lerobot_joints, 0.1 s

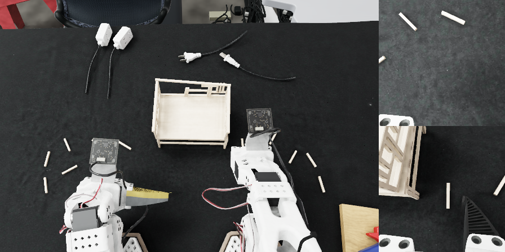R joints 2 -43 79 16 -87, 183 -126 34, 63 0 -78, 0 -100 0, 23. L joints -10 -104 90 73 -101, 121 123 30, 51 8 -86, -6 -99 -13, 111. Camera -10 -7 545, 43 -1 -90, -1 -100 0
{"right_j1.pos": 1.8, "right_j2.pos": -43.3, "right_j3.pos": 78.6, "right_j4.pos": 16.0, "right_j5.pos": -86.7, "right_grip.pos": 20, "left_j1.pos": -9.6, "left_j2.pos": -104.5, "left_j3.pos": 90.1, "left_j4.pos": 73.3, "left_j5.pos": -101.2, "left_grip.pos": 100}

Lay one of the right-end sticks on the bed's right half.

{"right_j1.pos": 1.5, "right_j2.pos": -43.3, "right_j3.pos": 78.4, "right_j4.pos": 15.4, "right_j5.pos": -86.2, "right_grip.pos": 19, "left_j1.pos": -9.6, "left_j2.pos": -104.5, "left_j3.pos": 90.1, "left_j4.pos": 73.3, "left_j5.pos": -101.2, "left_grip.pos": 100}
